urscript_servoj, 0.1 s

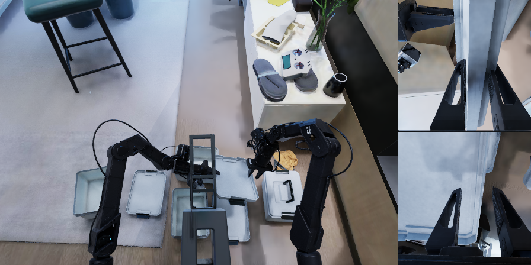R joints 32 65 -70 38 -11 15, 283 -229 280, -30 25 -92, -6 -97 -24, 33. L joints -54 96 -64 -20 -18 147, 276 -66 295, -11 -93 -36, -30 37 -88, 19. Camera -119 7 1291, 53 0 -85, -3 -100 -2
servoj([0.5604, 1.1357, -1.2257, 0.6707, -0.1993, 0.2688]) # right
rq_move(164) # right
servoj([-0.9341, 1.6812, -1.1192, -0.3454, -0.3196, 2.5737]) # left
rq_move(204) # left

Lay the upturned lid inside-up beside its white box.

servoj([0.5560, 1.1481, -1.2137, 0.6584, -0.1990, 0.2676]) # right
rq_move(163) # right
rq_move(255) # left
